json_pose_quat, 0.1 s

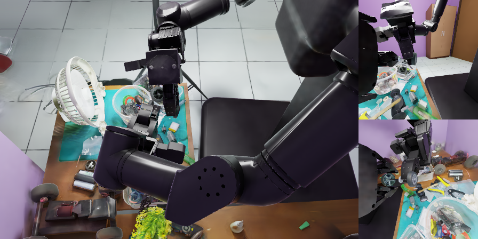R 308 -4 178, -5 70 -71, -20 -71 -68, 38. L 360 -12 182, -31 -90 -31, 13 28 -95, 1. Camera 318 470 889, -3 -53 -85, -100 6 0
{"right": {"position": [0.308, -0.004, 0.178], "rotation": [0.375, -0.921, 0.081, 0.062], "gripper": 0.038}, "left": {"position": [0.360, -0.012, 0.182], "rotation": [0.088, -0.148, -0.797, 0.580], "gripper": 0.001}}

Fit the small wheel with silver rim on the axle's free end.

{"right": {"position": [0.311, -0.005, 0.178], "rotation": [0.371, -0.923, 0.076, 0.067], "gripper": 0.000}, "left": {"rotation": [0.088, -0.147, -0.796, 0.580], "gripper": 0.000}}
